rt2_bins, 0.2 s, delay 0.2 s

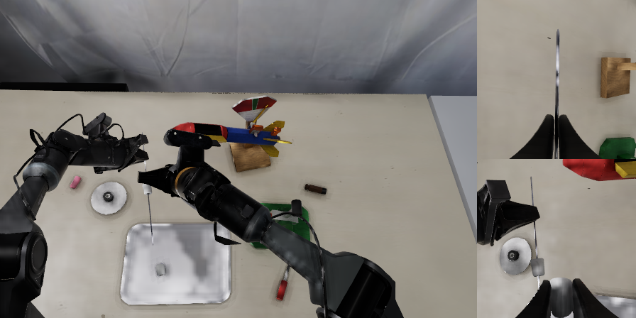R 328 92 247, 50 34 -80, 9 -94 -34, 15. L 435 190 139, 37 -54 -76, 15 -77 62, 1. Camera -4 -3 926, 48 -5 -88, -2 -100 4

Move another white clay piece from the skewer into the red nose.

0 145 121 135 131 127 131 225 128 128 128 128 128 128 255
